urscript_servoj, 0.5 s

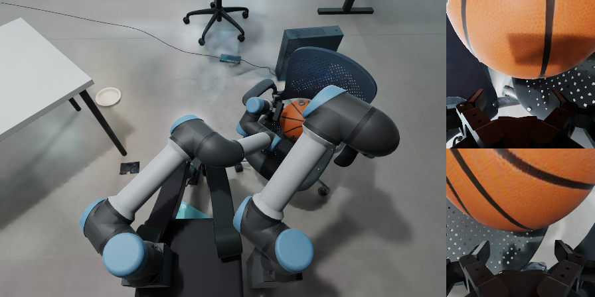R joints -223 -45 98 -155 -79 -96, 626 -590 551, 28 -1 -96, 77 -59 24, 85. L joints -225 -12 49 -174 -95 75, 771 -360 535, 46 -57 -68, -66 29 -69, 85. Camera -123 -32 1622, 51 -2 -86, -3 -100 0
servoj([-3.8922, -0.7824, 1.7040, -2.7130, -1.3865, -1.6698]) # right
rq_move(0) # right
servoj([-3.9308, -0.2069, 0.8468, -3.0296, -1.6547, 1.3044]) # left
rq_move(0) # left

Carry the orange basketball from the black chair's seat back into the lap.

servoj([-3.8879, -0.7509, 1.6868, -2.7206, -1.3903, -1.7113]) # right
servoj([-3.9307, -0.1613, 0.7837, -3.0086, -1.6621, 1.3264]) # left
